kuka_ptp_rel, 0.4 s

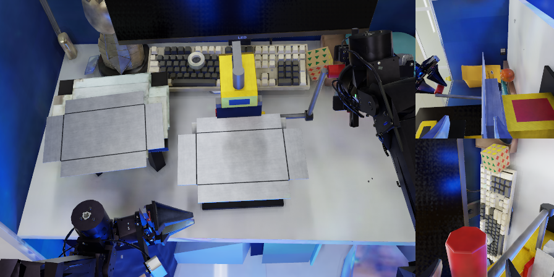R joints 11 120 140 -58 6 96, 558 -214 318, 76 2 -65, -65 -1 -76, 48. L joints -7 108 40 66 76 96, 341 93 157, 13 -99 1, 4 0 -100, 35. Camera 3 3 1011, 52 5 -85, -2 -100 -7

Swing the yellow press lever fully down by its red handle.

R: PTP_REL {A1 0.07, A2 0.48, A3 0.41, A4 0.17, A5 -0.08, A6 -0.10}
R: GRIP(44.2)
L: PTP_REL {A1 -0.10, A2 -0.58, A3 0.24, A4 -2.45, A5 -0.01, A6 1.49}
L: GRIP(35.2)
